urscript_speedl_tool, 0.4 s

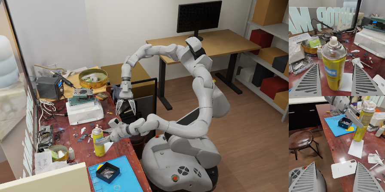R -134 1137 1434, 0 71 -70, -100 0 0, 119. L -277 1128 1181, -79 54 29, 34 -1 94, 103. Base. Camera 1275, 0 56 83, 100 0 0

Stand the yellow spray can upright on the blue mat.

speedl(in_tool([0.000, 0.000, 0.000, 0.00, 0.00, 0.00]), a=5) # right
rq_move(3) # right
speedl(in_tool([0.003, -0.004, 0.052, 0.00, 0.01, 0.00]), a=5) # left
rq_move(40) # left
set_base([0.000, 0.000, 0.000])
